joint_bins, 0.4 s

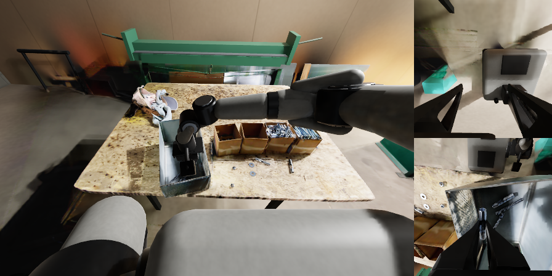R joints -68 9 -79 -92 -27 -18 -84, 384 108 110, 1 -14 -99, -9 99 -14, 11. L joints 41 16 3 -89 -1 37 -6, 167 234 -341, 14 0 -99, 0 -100 0, 89. Torso joints 706. Base. Camera 63 60 564, 70 -1 -71, -1 -100 0

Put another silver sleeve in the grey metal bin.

152 94 118 181 81 68 154 0 128 128 128 128 128 128 128 252 128 128 128 128
